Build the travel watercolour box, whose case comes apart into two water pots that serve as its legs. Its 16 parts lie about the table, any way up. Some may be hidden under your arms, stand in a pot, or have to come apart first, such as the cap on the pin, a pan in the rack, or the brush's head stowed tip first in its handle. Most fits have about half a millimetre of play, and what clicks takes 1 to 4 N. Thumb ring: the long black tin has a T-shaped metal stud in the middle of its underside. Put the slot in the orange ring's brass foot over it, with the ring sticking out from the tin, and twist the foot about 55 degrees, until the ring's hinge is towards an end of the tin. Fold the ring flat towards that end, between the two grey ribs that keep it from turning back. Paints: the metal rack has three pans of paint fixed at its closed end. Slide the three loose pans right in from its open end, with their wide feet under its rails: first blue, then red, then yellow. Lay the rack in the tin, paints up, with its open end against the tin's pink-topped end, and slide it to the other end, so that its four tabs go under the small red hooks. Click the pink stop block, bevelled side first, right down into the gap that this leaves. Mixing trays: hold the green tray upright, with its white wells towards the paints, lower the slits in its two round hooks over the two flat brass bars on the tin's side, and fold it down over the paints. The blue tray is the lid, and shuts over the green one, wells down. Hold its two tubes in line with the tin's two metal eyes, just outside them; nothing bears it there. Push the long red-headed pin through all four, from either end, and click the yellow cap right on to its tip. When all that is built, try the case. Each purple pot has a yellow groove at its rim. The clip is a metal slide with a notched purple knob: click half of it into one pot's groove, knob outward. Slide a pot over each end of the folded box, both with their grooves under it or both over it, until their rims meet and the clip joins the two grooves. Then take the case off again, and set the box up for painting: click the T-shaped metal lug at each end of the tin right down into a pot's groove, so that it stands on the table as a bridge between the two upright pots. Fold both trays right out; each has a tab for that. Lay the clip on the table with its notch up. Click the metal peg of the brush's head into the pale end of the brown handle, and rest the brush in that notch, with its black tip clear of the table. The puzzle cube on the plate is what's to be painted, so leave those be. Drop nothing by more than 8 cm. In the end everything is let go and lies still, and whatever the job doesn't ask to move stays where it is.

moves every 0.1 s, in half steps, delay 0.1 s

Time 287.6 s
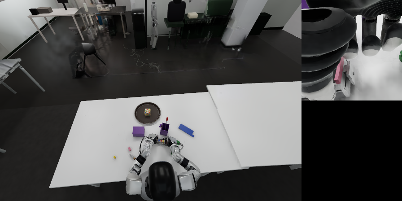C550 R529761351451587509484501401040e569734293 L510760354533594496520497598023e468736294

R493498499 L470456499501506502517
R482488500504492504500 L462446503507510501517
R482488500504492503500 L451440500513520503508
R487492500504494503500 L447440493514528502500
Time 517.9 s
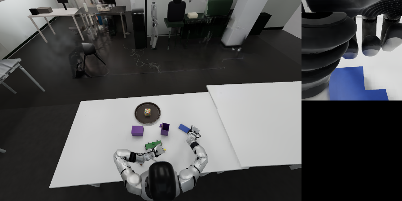C550 R584757375487596526440513421062e577709308 L512750327498597525590491543025e448705307

L461498488471472477500
L462502490469474478500
L465504488468474476500
L465506488468474476500
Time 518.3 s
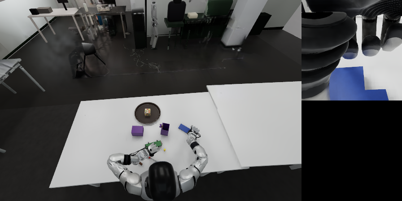C550 R584757375487596526440513421062e577709308 L504750327508599509579488560025e440704300

L464506486470474475500
R499510503 L463510489471474477500
R498520505 L462512492469474478500
R501526506 L464518491468472476500
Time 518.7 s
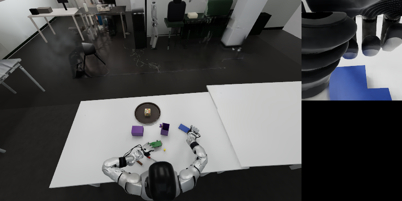C550 R583758376485595527441513421062e576709309 L496751326521598495566489574025e435703292

R506528504 L464520491468470476500e484506463
R507526501 L471526490471472477500
R506526499497500495500 L474526493474474479500
R505520497497500495500 L485528492481482485500
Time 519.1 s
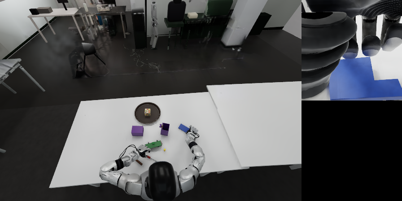C550 R582761377485595528440513421062e574712310 L491755324535592483552496586025e432704287

R506514495497498495500 L495532489486486489500
R508510494 L500524491490492494500
R505508493496498496460 L500516491492496497500
R505508493496500496460 L498510492495498498500
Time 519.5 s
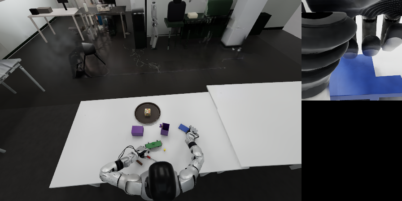C550 R582762377485595528440514421057e573713310 L489758324542589481545497589025e432706286

R505508493496500497460 L502508490
R505508493496500497460 L502508490
R504508494496500497460 L499508489493498499500
R504498494 L499506494
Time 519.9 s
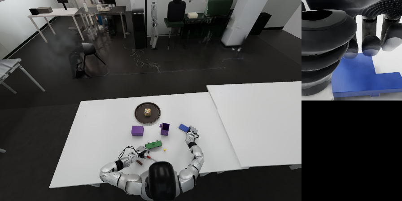C550 R583762377486595528441514421051e573713310 L489759324542589481545498589025e432706285

R502490495 L500504496
R498486496 L498504496
R495486503
R494482505
